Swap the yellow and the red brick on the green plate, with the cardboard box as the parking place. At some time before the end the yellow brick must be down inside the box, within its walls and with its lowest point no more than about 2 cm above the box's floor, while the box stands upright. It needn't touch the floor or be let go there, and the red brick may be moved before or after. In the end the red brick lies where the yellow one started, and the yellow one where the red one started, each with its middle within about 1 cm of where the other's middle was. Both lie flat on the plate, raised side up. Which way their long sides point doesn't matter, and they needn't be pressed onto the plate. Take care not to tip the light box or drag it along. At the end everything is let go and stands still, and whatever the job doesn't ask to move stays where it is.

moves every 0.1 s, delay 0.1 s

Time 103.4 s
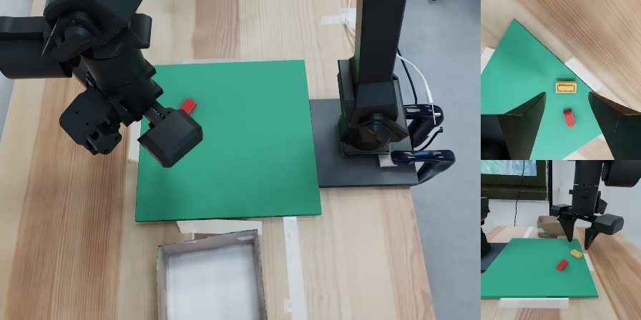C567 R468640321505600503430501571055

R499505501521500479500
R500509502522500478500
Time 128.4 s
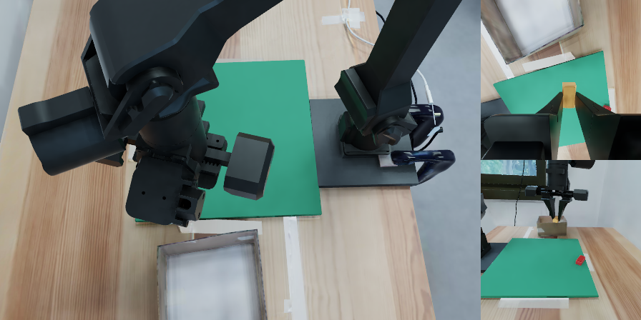C567 R485629303503600501404502528012

R490523562500518500490
R490526561500516500490
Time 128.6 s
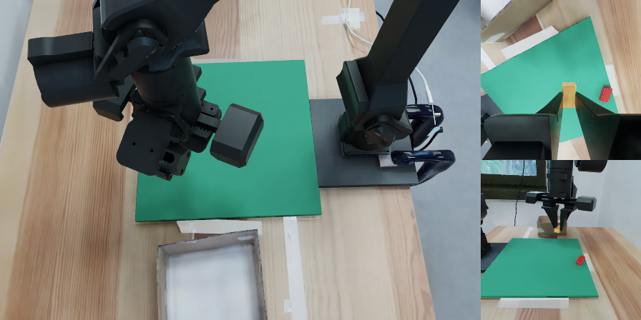C567 R482634319503600500411502545012

R491525548500509500490
R493523537500505500490
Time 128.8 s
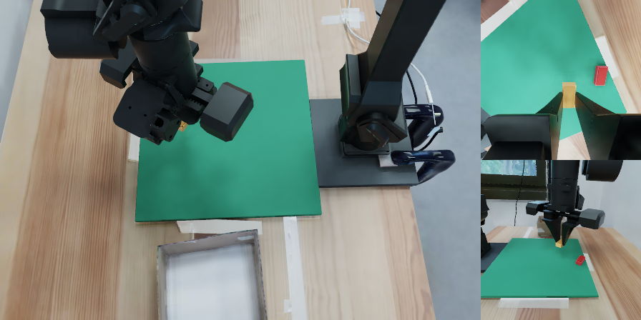C567 R480640330503600500415502552012

R497520519
R499518510
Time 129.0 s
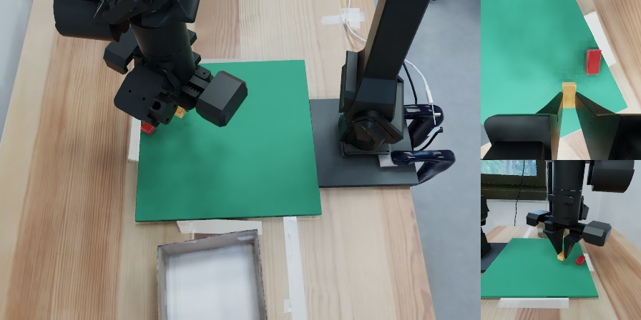C567 R480644334503600500415502553012

R499512502
R500508501
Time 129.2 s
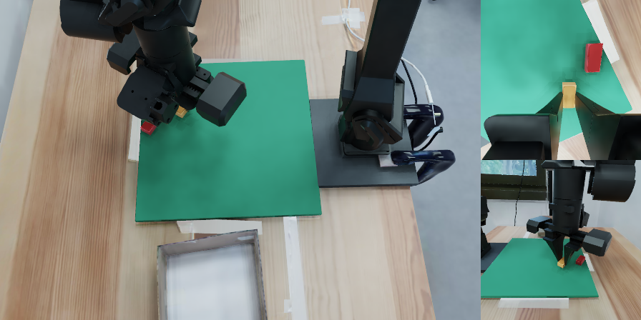C567 R480647335503600500415502553012

R500504500500500500527
R501502499500500500527
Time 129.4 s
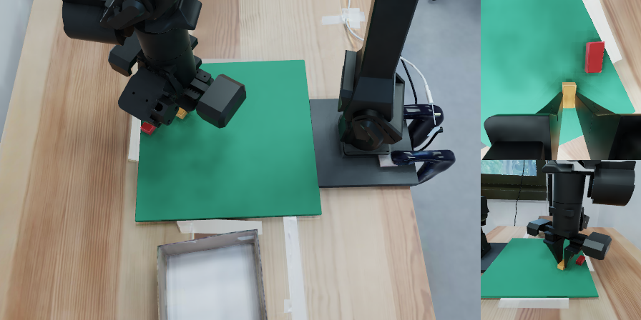C567 R480648335503600500415502553014

R500501499500500500524
hold
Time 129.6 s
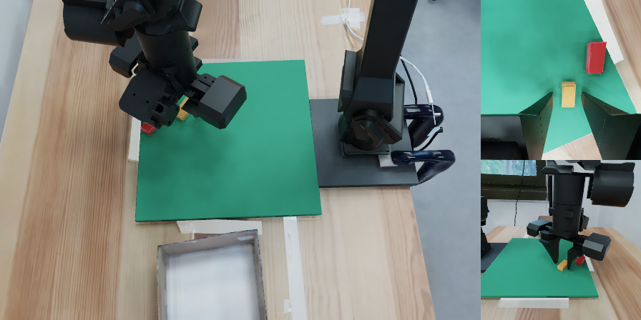C567 R480648334503600500415502553040

hold
hold
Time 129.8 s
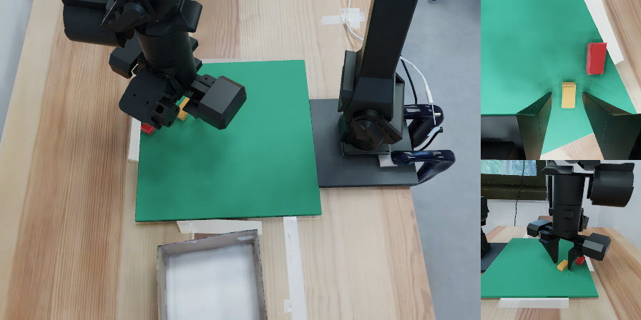C567 R480648335503600500415502553039

hold
R500492500
R500483500
R499466501
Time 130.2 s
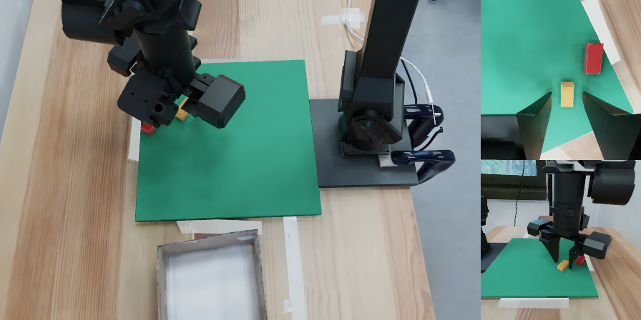C567 R479645335502600500415502553039

R500453500
R500460500
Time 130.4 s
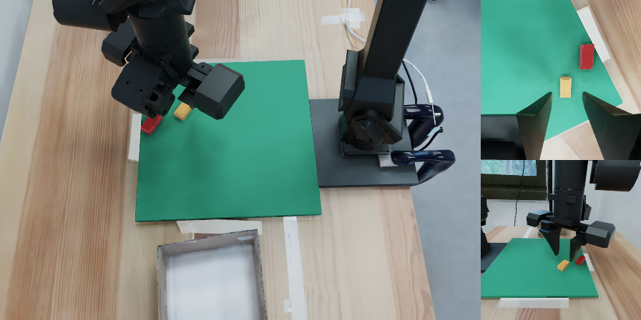C567 R479636335502600500415502553039

R500473500
R500488500
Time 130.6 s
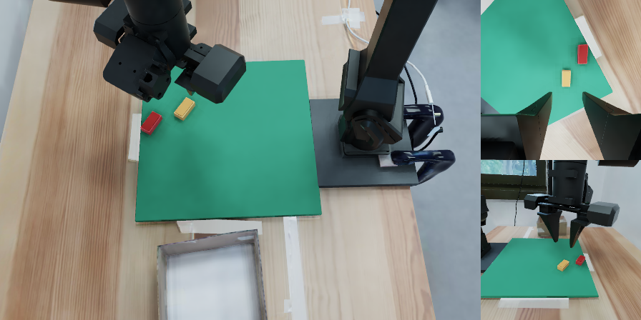C567 R479630335503600500415502553039

R500495500
hold
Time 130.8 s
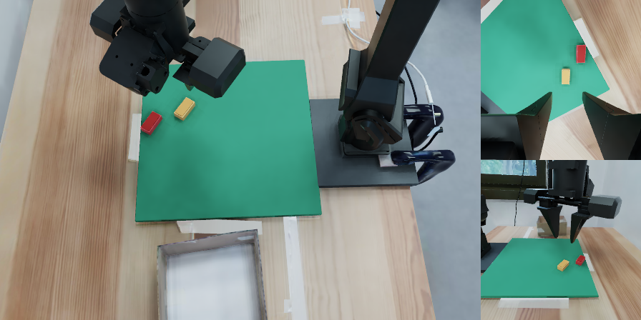C567 R479629335503600500415502553039

hold
hold
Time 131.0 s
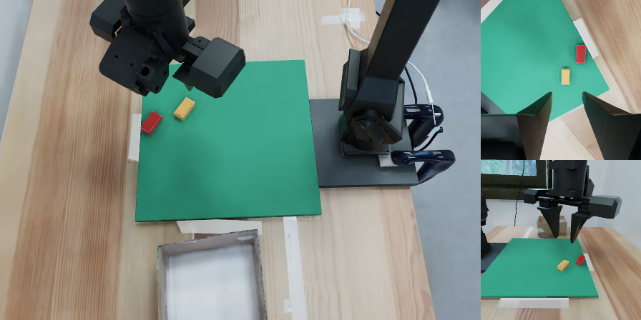C567 R479629335503600500415502553039

hold
hold
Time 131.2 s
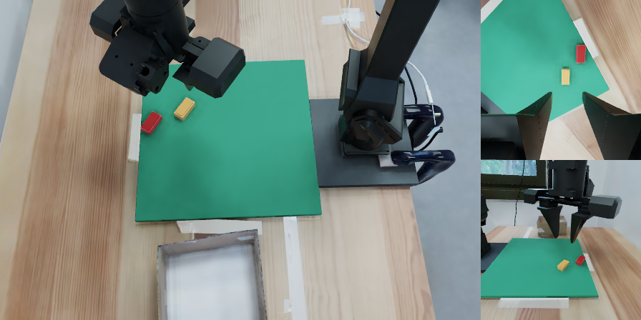C567 R479629335503600500415502553039

hold
hold
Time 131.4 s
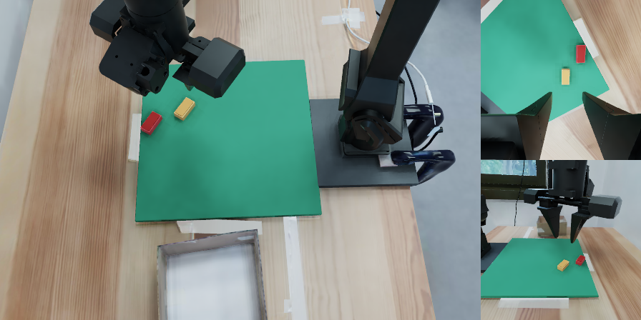C567 R479629335503600500415502553039

hold
hold
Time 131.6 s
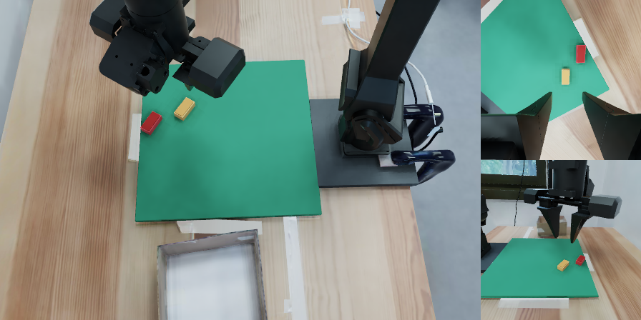C567 R479629335503600500415502553039

hold
hold
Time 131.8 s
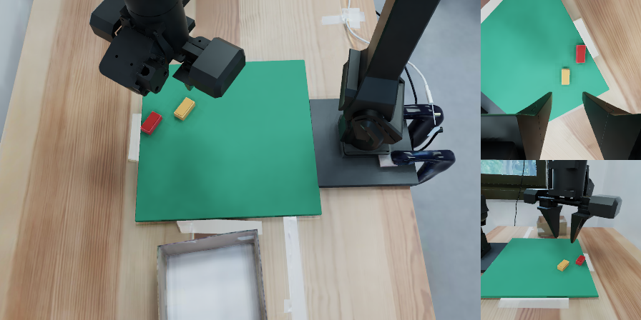C567 R479629335503600500415502553039

hold
hold
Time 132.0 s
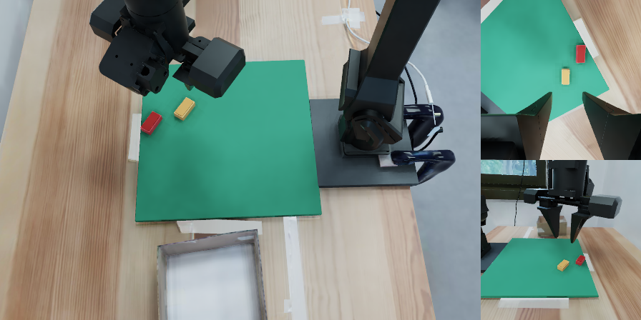C567 R479629335503600500415502553039

done
